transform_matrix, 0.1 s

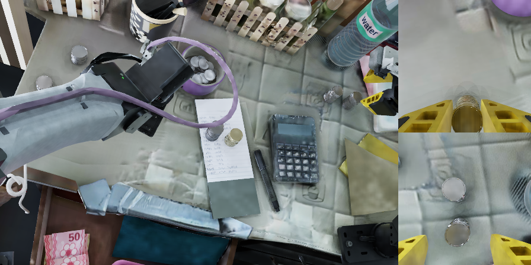R 308 -400 75, 17 43 -89, 93 -38 0, 53. L 276 93 57, 39 -21 -90, -49 -87 -1, 24. Camera 4 192 722, 30 -29 -91, -9 -96 27
right matrix: 0.334 0.927 0.172 0.308 0.823 -0.376 0.426 -0.400 0.459 -0.001 -0.888 0.075; gripper: 0.053
left matrix: 0.779 -0.495 0.386 0.276 -0.449 -0.869 -0.209 0.093 0.439 -0.010 -0.898 0.057; gripper: 0.024

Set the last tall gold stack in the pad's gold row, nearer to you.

right matrix: 0.334 0.927 0.171 0.308 0.823 -0.376 0.426 -0.400 0.459 -0.002 -0.888 0.075; gripper: 0.054
left matrix: 0.776 -0.502 0.382 0.253 -0.452 -0.865 -0.220 0.059 0.441 -0.002 -0.898 0.081; gripper: 0.000
